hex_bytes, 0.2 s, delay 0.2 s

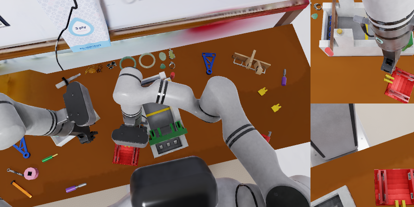R -74 859 106, -3 96 -27, -99 0 12, 29. L -188 709 109, 24 97 9, 32 0 -95, 27. Camera 975, 0 97 25, 100 0 0

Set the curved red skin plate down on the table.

8247F49458008008008C5800800800800800800966
